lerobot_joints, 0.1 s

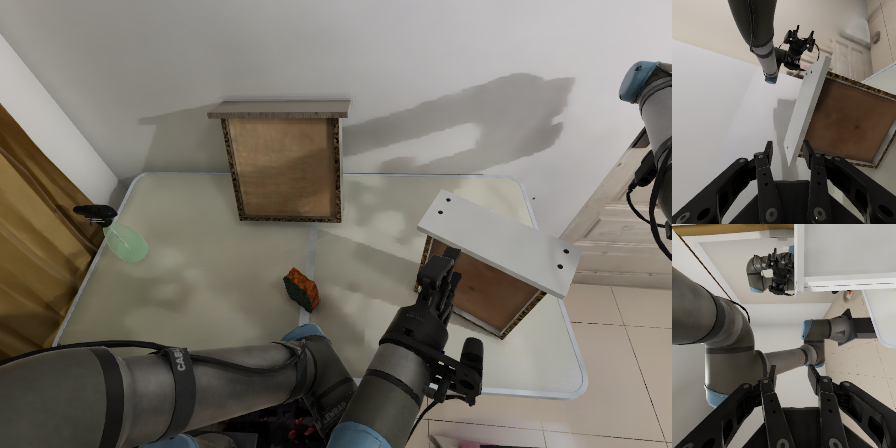R joints -110 -136 -56 -173 98 -91, 360 -530 310, -86 50 5, -4 2 -100, 50. L joints -144 -96 -139 47 117 70, 290 -133 334, 86 -48 -14, -25 -17 -95, 50. Camera 5 -1 853, 57 8 -82, 5 -100 -7
{"right_j1.pos": -110.2, "right_j2.pos": -135.7, "right_j3.pos": -55.5, "right_j4.pos": -172.6, "right_j5.pos": 98.4, "right_j6.pos": -90.7, "right_grip.pos": 57, "left_j1.pos": -144.5, "left_j2.pos": -95.9, "left_j3.pos": -139.2, "left_j4.pos": 46.8, "left_j5.pos": 116.6, "left_j6.pos": 70.4, "left_grip.pos": 57}

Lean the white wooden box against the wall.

{"right_j1.pos": -110.2, "right_j2.pos": -135.7, "right_j3.pos": -55.4, "right_j4.pos": -172.7, "right_j5.pos": 98.4, "right_j6.pos": -90.7, "right_grip.pos": 57, "left_j1.pos": -148.4, "left_j2.pos": -110.8, "left_j3.pos": -136.0, "left_j4.pos": 64.9, "left_j5.pos": 119.8, "left_j6.pos": 85.1, "left_grip.pos": 57}
